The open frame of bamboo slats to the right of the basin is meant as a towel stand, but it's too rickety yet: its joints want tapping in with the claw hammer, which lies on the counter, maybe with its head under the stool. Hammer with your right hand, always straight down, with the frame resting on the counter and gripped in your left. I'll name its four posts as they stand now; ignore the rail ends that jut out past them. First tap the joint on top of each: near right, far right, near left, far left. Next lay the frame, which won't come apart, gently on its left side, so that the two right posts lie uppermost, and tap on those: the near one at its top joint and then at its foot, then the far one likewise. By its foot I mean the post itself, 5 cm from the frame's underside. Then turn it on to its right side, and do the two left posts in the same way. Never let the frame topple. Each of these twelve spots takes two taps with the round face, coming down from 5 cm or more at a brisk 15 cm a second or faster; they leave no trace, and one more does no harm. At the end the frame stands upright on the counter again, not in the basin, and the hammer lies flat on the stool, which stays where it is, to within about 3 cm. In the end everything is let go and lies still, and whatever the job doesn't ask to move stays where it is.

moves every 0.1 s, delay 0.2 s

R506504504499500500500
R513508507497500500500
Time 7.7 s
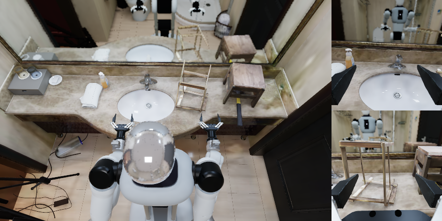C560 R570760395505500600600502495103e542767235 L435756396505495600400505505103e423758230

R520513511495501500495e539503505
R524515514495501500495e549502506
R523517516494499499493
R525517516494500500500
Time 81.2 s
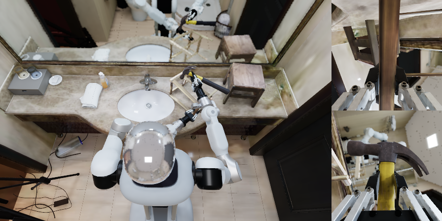C560 R548736455472483594523403489027e590770299 L567801425574510567566513426022e433750360

R533499488 L498508498
R531499489 L498507498
R532502490 L498507498
R534505489 L498508498
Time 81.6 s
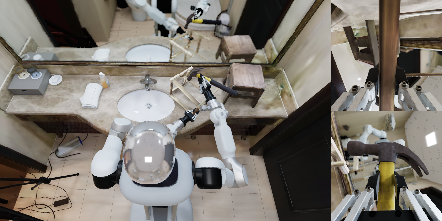C560 R560735451472483595523403489027e595767293 L567801425574510567566513426022e433750360

R533505491 L498508498
R532506490 L498507498
R533508489 L498507498
R532508491 L498508498
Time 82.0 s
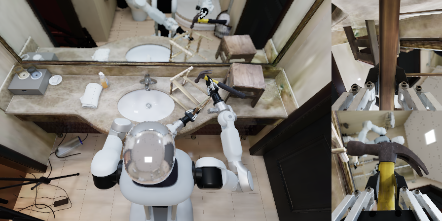C560 R571737447472483594523403489027e599764287 L567801425574510567566513426022e433750360

R532508491 L498508498
R534509489 L498507498
R532509491 L498507498
R532509491 L498508498
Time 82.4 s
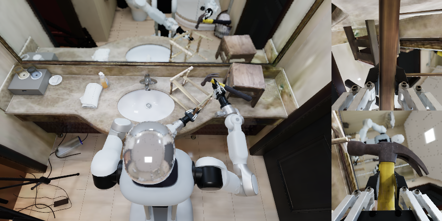C560 R583741443472482594523403489027e602761283 L567801425574510567566513426022e433750360

R533509489 L498508498
R533508491 L498507498
R517519497497501495490 L498507498
R502530501495500490490 L498508498
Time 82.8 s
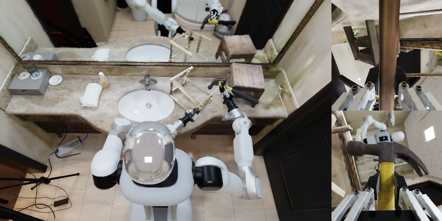C560 R595745439472483595522403489027e605758279 L567801425574510567566513426022e433750360

R496534502494500489490 L498508498
R496533503493501486490 L498507498
R496532503492501483490 L498507498
R500502500499500498490 L498508498
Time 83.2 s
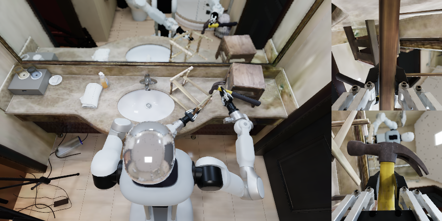C560 R594759439471496596505400497027e606757279 L567801425574510567566513426022e433750360

R505485497504499512490 L498508497
R509465496507500518490 L498507497
R513448497509501518490 L498507498
R505480499504501504490 L499508498
